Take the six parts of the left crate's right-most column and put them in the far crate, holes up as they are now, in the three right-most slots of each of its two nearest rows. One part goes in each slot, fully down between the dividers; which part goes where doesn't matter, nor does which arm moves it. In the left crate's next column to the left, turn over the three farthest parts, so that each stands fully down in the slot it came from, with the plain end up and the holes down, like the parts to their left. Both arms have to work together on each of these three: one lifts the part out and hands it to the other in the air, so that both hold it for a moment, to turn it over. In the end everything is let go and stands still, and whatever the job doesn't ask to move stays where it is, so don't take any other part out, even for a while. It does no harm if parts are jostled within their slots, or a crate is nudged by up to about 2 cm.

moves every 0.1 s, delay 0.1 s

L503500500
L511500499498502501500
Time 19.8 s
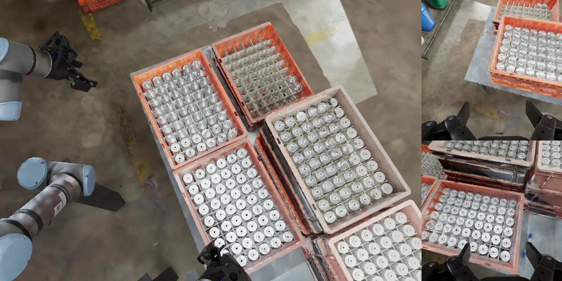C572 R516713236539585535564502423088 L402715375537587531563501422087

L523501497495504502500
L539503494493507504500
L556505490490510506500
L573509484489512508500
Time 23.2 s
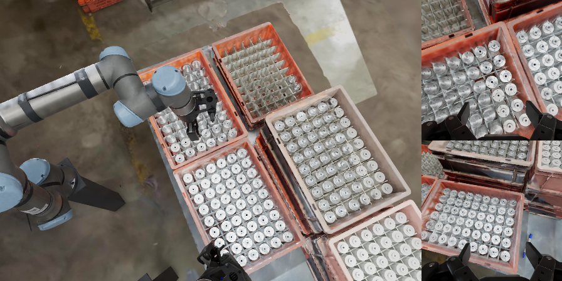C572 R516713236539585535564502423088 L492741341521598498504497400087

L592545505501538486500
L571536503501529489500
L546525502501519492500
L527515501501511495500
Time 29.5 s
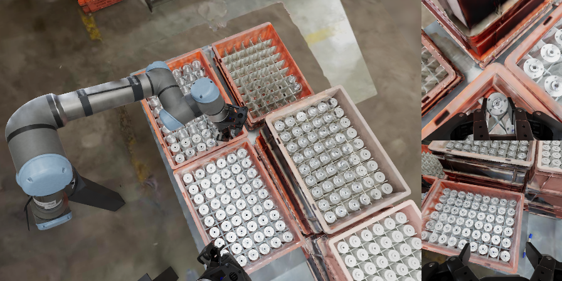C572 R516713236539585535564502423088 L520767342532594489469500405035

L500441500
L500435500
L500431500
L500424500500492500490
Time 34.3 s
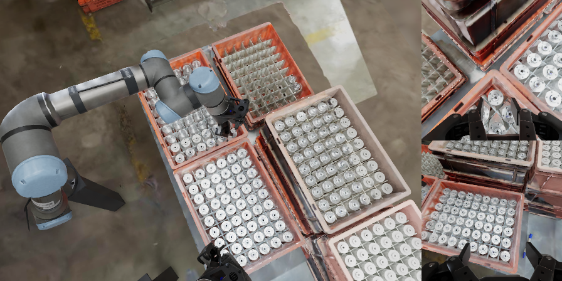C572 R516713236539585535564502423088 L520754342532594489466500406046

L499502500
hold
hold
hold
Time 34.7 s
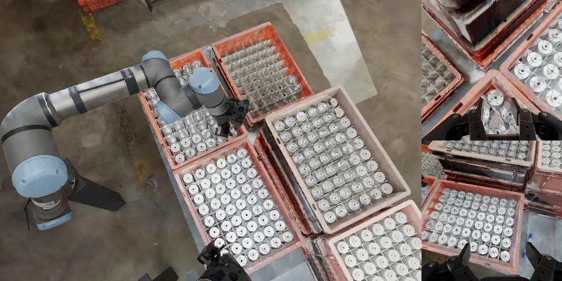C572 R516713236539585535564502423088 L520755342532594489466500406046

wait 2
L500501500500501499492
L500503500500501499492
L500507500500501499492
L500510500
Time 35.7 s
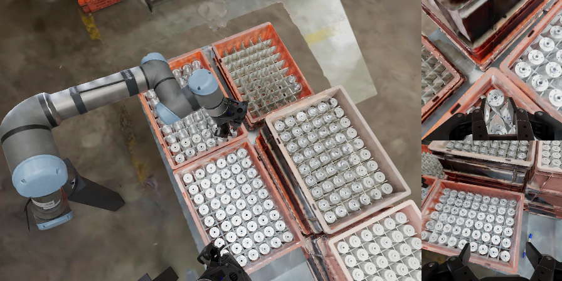C572 R516713236539585535564502423088 L519757342532594488465500406038

L504512499
L505513499
L504510498
L503510499
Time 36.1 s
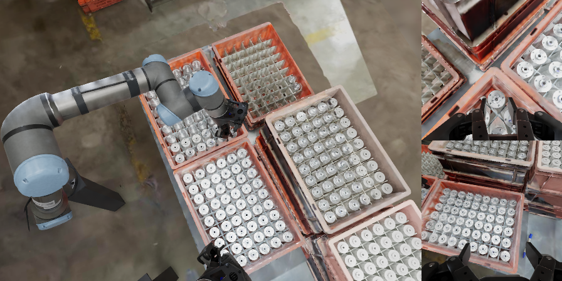C572 R516713236539585535564502423088 L520760342533594488465500406038

L502510499
L501511499
L500511499
L500510499
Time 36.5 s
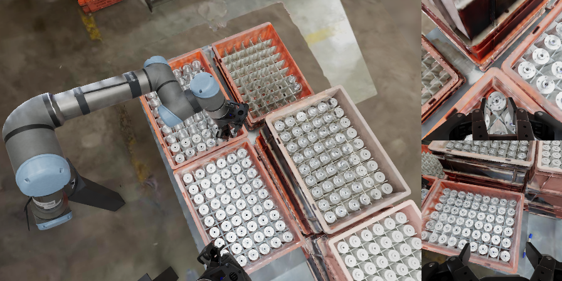C572 R516713236539585535564502423088 L521762342533594488465500406038

L500509499
L501508499
L501508499
L501507499
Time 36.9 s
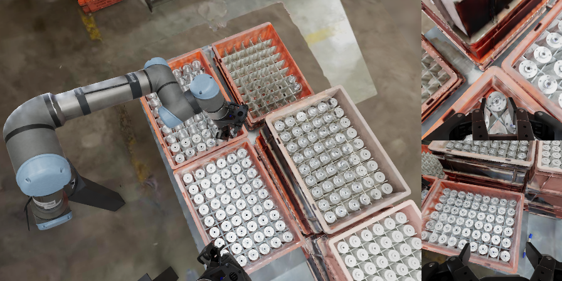C572 R516713236539585535564502423088 L520764342533594488465500406038

L500507499
L500507500
L500507500
L500506500
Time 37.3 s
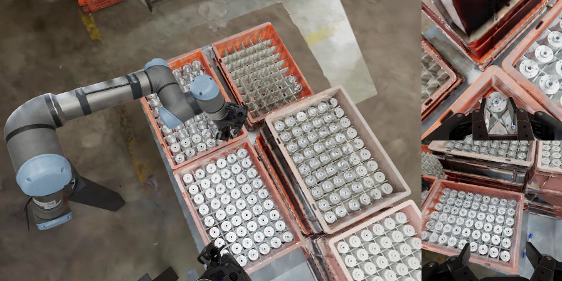C572 R516713236539585535564502423088 L521765342533594488465500406038

L501505500
L501505500
L501505500
L500506500
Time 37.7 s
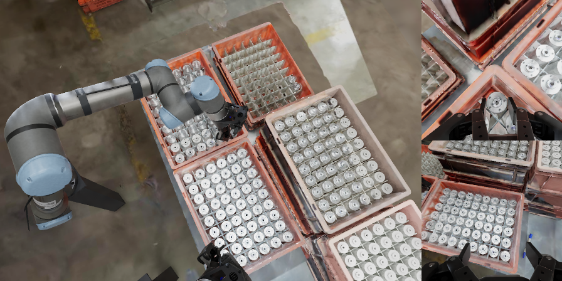C572 R516713236539585535564502423088 L521766342533594488465500406038

L500506499
L500506499
L500506499
L501505500
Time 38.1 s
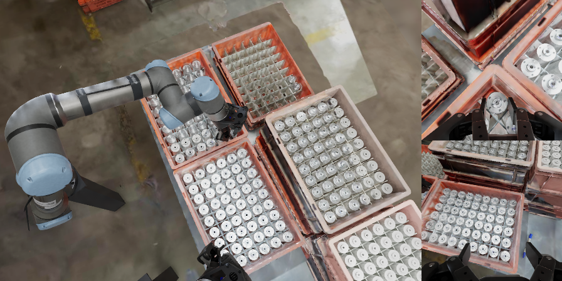C572 R516713236539585535564502423088 L521767342533594488465500406038

L501505500
L501504500
L500503500
L500502499
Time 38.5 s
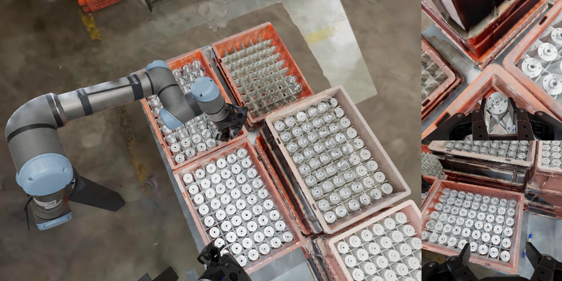C572 R516713236539585535564502423088 L521767342533594488465500406038

L500502499
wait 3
L500502500500499501462
L500502500500499501462
L500501500500500501462
hold
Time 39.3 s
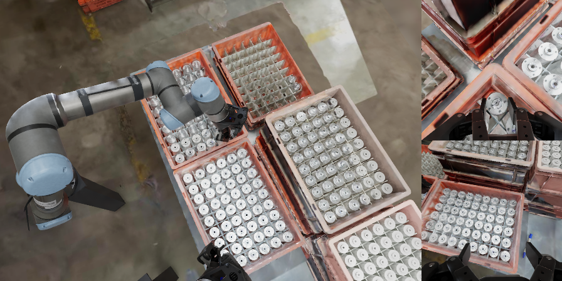C572 R516713236539585535564502423088 L521768342532594488465500406036

L500496500500500500466
L500493500500500500466
L500480500500500500466
L501468501
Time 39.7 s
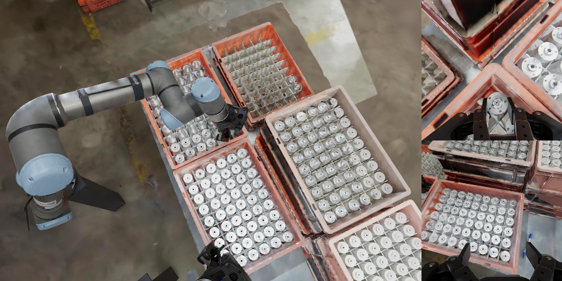C572 R516713236539585535564502423088 L521768342532594488465500406034

L501453501
L501442501
L500435500
L500431500
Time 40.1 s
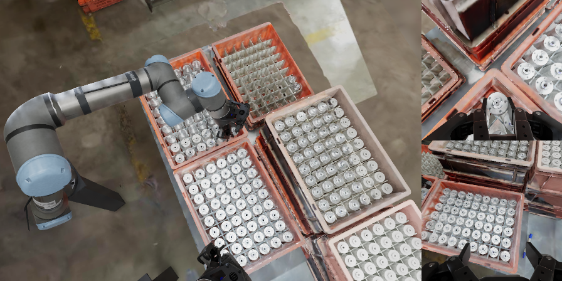C572 R516713236539585535564502423088 L521759342531594488465500406034

L499424500500492499490
L499419501500483499490
L499435501500484499490
L499454500500487499490
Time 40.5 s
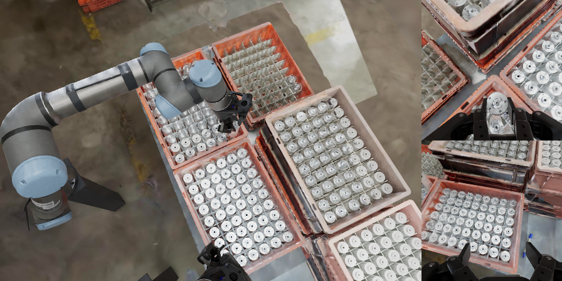C572 R516713236539585535564502423088 L521742342532594490471499404034

L499472500500492500490
L499484500500496500490
L500490500
L500494500
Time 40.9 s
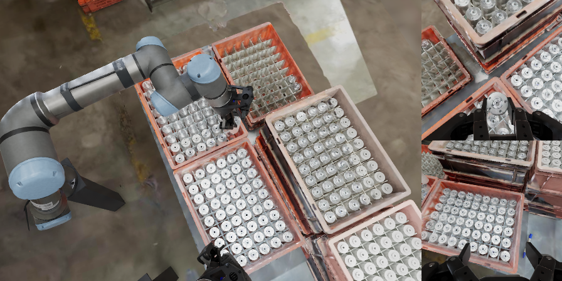C572 R516713236539585535564502423088 L521734342533594492479499402034

L500495500
L500497500
L500497500
L500498500
L500498500
L500498500
L500498500
L500498500
L500498500
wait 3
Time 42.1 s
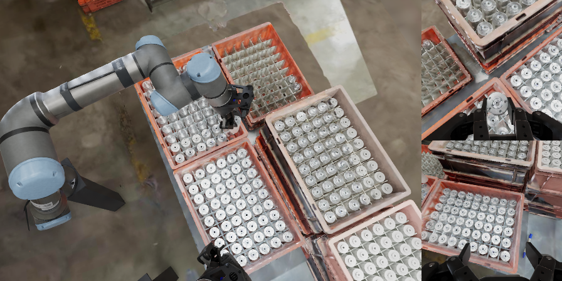C572 R516713236539585535564502423088 L521733342533594493479499402034

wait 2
L504500514500495500490
L513502547500484500490
L522505591500469501490
L527511630500457501490
L522510613500463501490
L517512618500461500490
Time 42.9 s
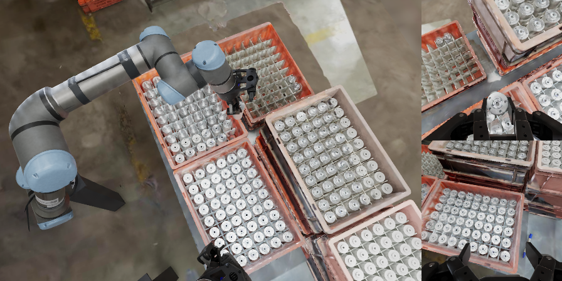C572 R516713236539585535564502423088 L525733359534594500500500400034

L511512598500468500490
L506510572500476499490
L503508547500484500490
L501506526500491500490
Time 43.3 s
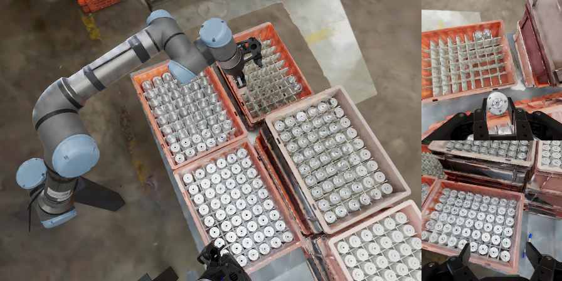C572 R516713236539585535564502423088 L528735383533594509527500404034

L501504513500496500490
L501503507
L501503504
L501502503
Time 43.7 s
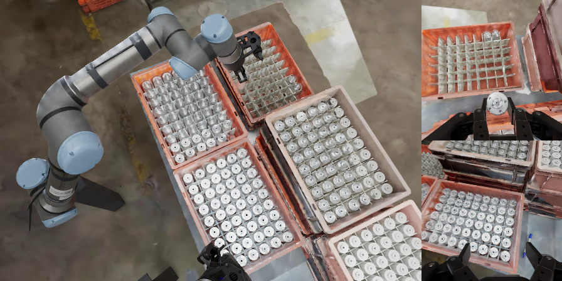C572 R516713236539585535564502423088 L529736388532594511532500405034

L501503502
L500503502
L500503501
L500503501
L500503501
L500503501
L500503501
L500503501
L500502501
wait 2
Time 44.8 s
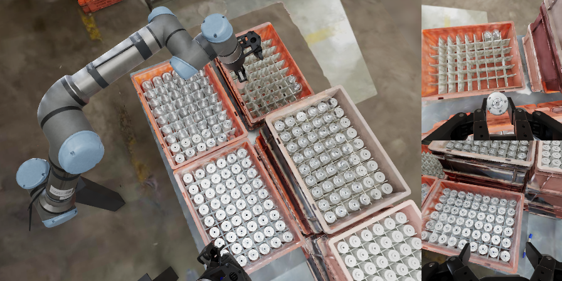C572 R516713236539585535564502423088 L529736388532594511533500405034

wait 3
L510521504
L528568512500499500490
L543616518
L538607516
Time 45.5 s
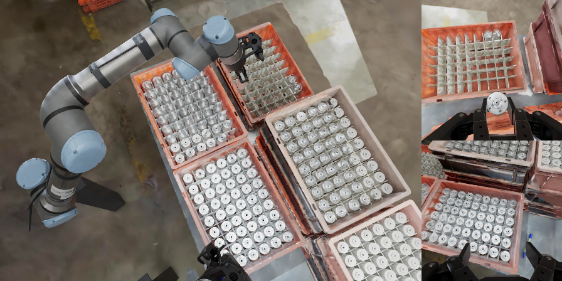C572 R516713236539585535564502423088 L531742390532594511533500405034

L534605513
L521573508
L513547504
L507526502
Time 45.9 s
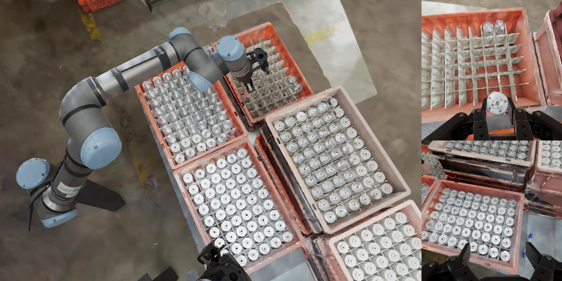C572 R516713236539585535564502423088 L540767393532594511533500406034

L503513500
L502506500
L501503499
L500502499
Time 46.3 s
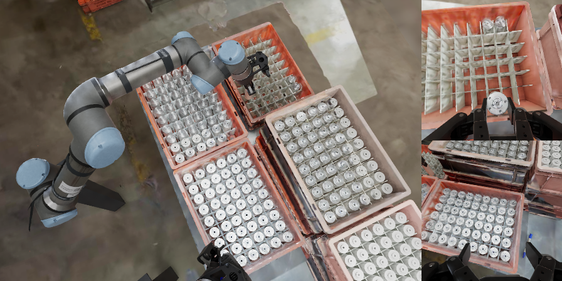C572 R516713236539585535564502423088 L541771394532594511533500406034

hold
hold
hold
hold
hold
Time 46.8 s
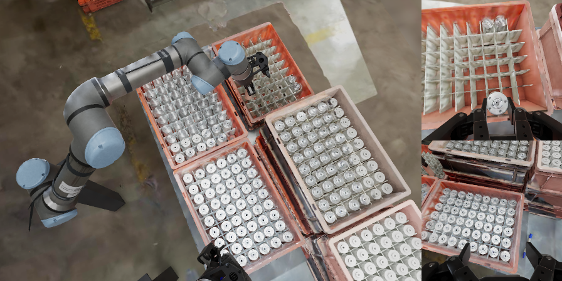C572 R516713236539585535564502423088 L541772393532594511533500406034

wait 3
L500502500
L499506501
L499507501
L499510501
L499512501
L500513501
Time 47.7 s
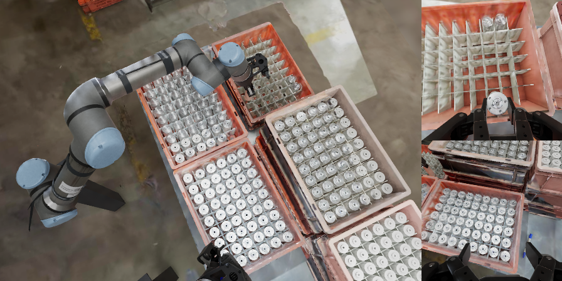C572 R516713236539585535564502423088 L541773393532594511533500406034

L500514501
L500516501
L500517501
L500518501
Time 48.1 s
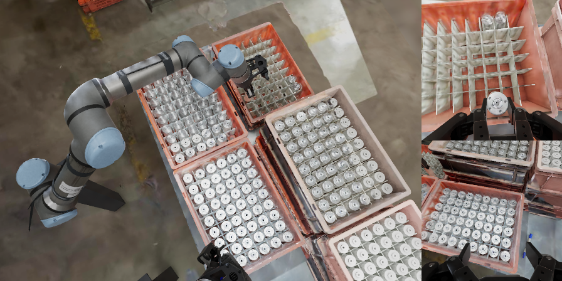C572 R516713236539585535564502423088 L541776393532594511533500406034

L501518501
L501519501
L502519501
L502519501
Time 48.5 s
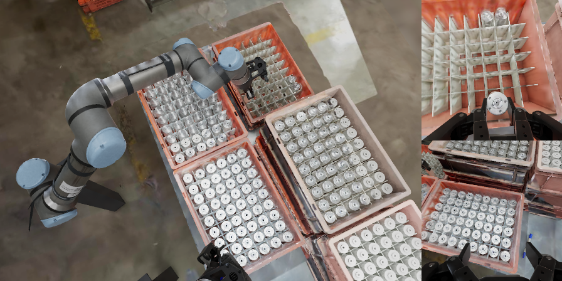C572 R516713236539585535564502423088 L541779393532594511533500406034

L502519502
L502519501
L501519501
L500517501
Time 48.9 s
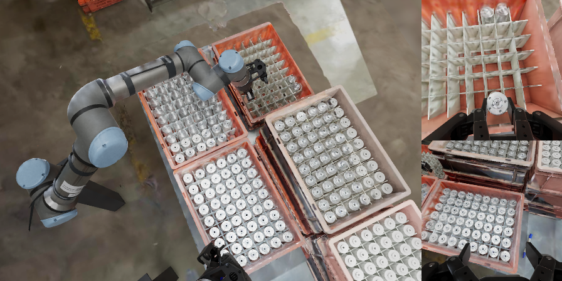C572 R516713236539585535564502423088 L541783394532594511533500406034

L500516500
L500515500
L500515500
L500514500
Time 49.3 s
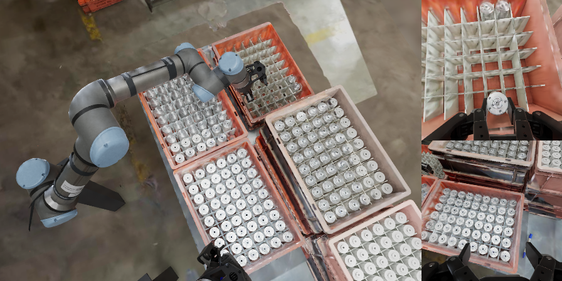C572 R516713236539585535564502423088 L541787394532594511533500406034

L500513500
L500512500
L500511500
L500510500
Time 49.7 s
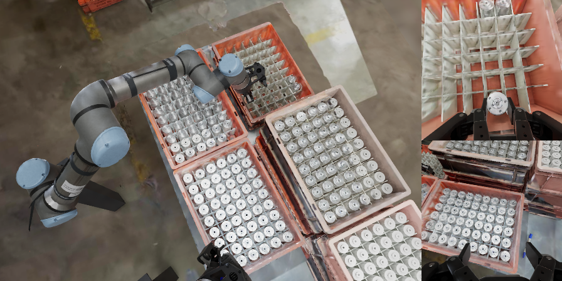C572 R516713236539585535564502423088 L541789394532594511533500406034

L500509500
L500509500
L500508500
L500508500
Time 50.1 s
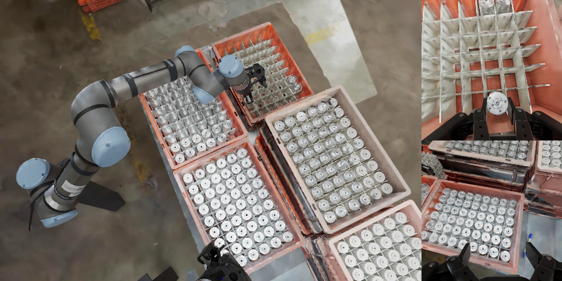C572 R516713236539585535564502423088 L542790394532594511533500406034

L499507500
L499507500
L499507500
L500507500
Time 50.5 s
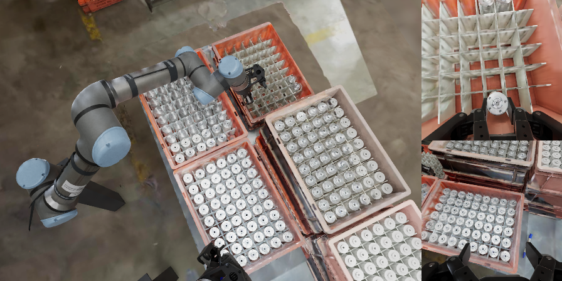C572 R516713236539585535564502423088 L541791394532594511533500406034

L500507501
L500508501
L500508501
L500508500
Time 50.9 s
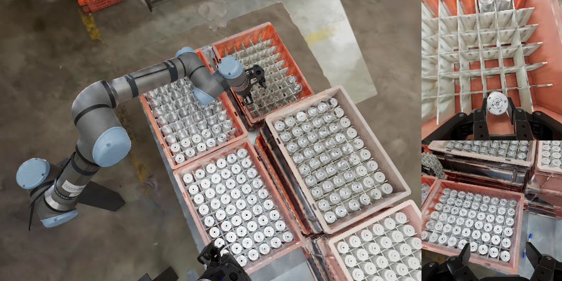C572 R516713236539585535564502423088 L541792394532594511533500406034

L499507500
L499506500
L499505500
L500504500
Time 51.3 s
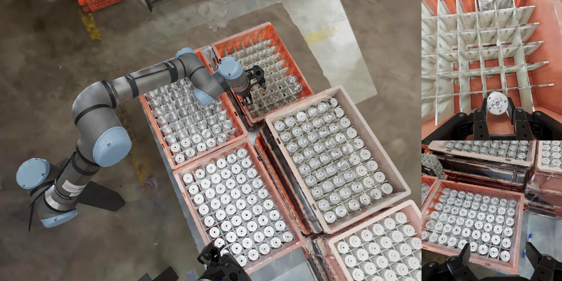C572 R516713236539585535564502423088 L541793394532594511533500406034

L500503501
L500503501
L500502501
hold
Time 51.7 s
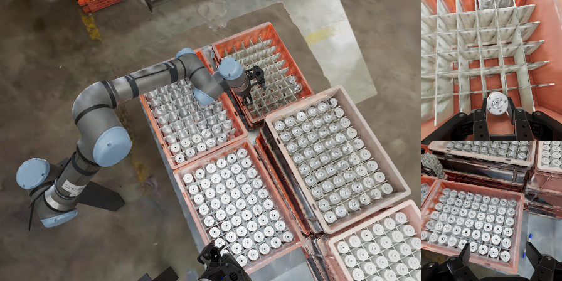C572 R516713236539585535564502423088 L541794394532594511533500406034

hold
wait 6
L500500499500500500514
L500500499500500500507
L500500499500499500507
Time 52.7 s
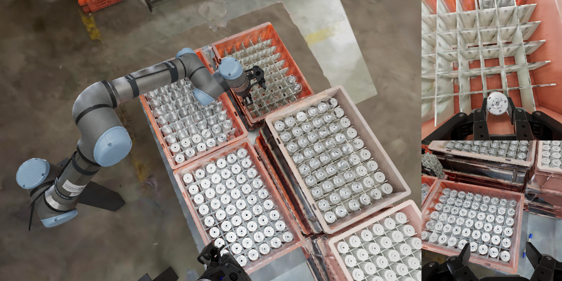C572 R516713236539585535564502423088 L541794394532594511533500406034

L500500499500499500507
L500497500
L500494500
L500483500
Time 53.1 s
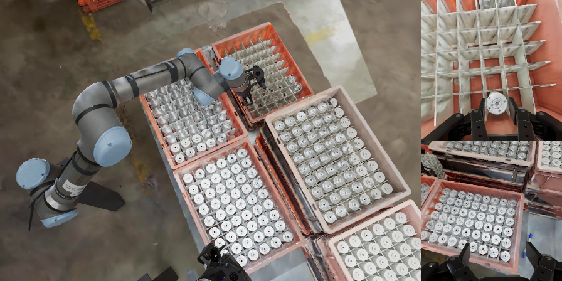C572 R516713236539585535564502423088 L541794394532594511534500406041

L500472500
L500450500
L500433500
L495422491
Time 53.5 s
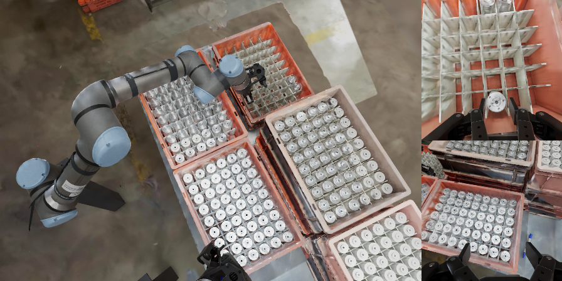C572 R516713236539585535564502423088 L541789394532594511534500406041

L490416483
L483417471
L485436474
L482439467
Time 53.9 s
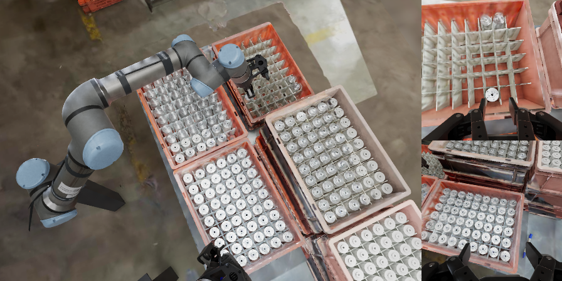C572 R516713236539585535564502423088 L540770391532594511534500406041

L478441462
L475437456
L479449464
L485464475
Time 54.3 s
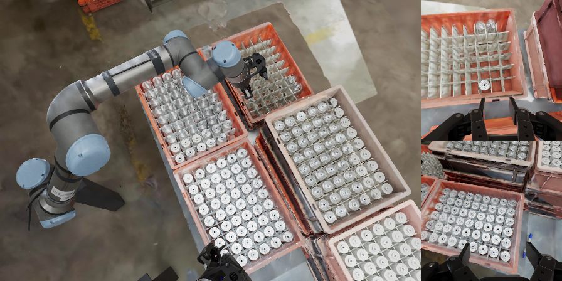C572 R516713236539585535564502423088 L535756382532594511534500406041

L491479485
L495489493
L497494496
L498497498
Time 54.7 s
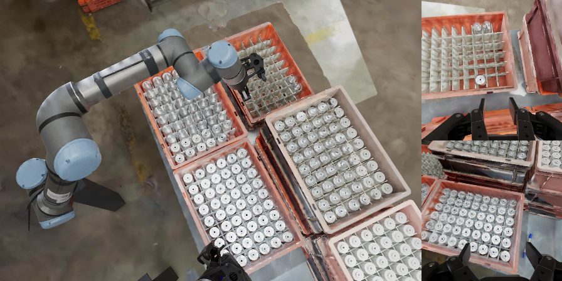C572 R516713236539585535564502423088 L532750377532594511534500406041

L499498499
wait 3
L498500496500503499500
L493501485500509499500
L486503468500518498500
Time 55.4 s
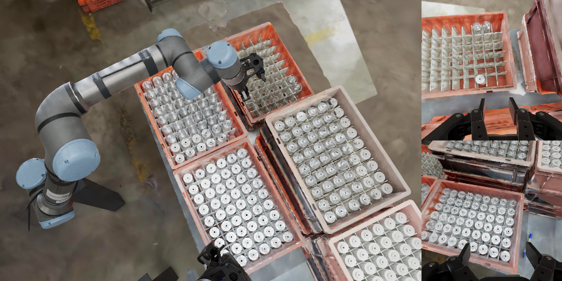C572 R516713236539585535564502423088 L532749377532594511534500406041

L477505450499528496500
L468507432499536494500
L459510420499542492500
L453511413499545490500
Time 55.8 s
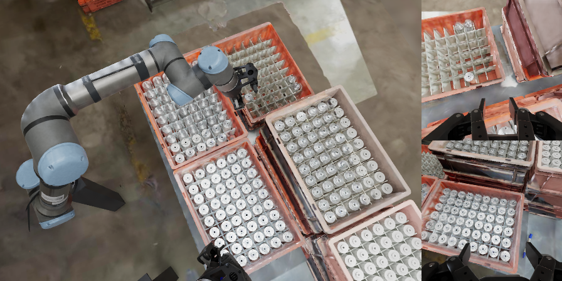C572 R516713236539585535564502423088 L527750366536593504514498401041

L451512414500543489500
L454512422500538489500
L463510439501530491500
L474507459501520494500
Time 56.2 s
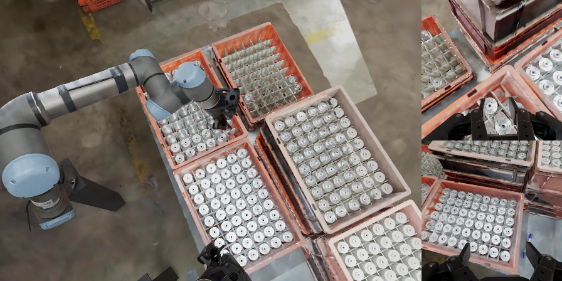C572 R516713236539585535564502423088 L516753346542590489479498402041

L485504476501512496500
L492502487500506498500
L497501494500503499500
L499500497
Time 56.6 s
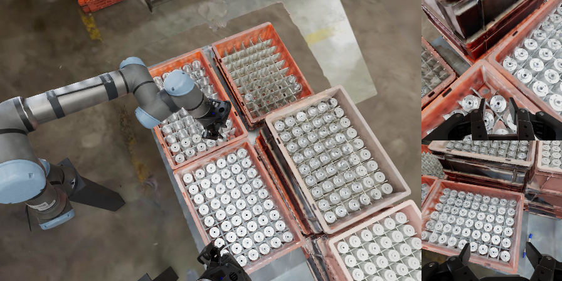C572 R516713236539585535564502423088 L511754339544589484466500406041

hold
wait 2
L500504499
L500508499
L500512500
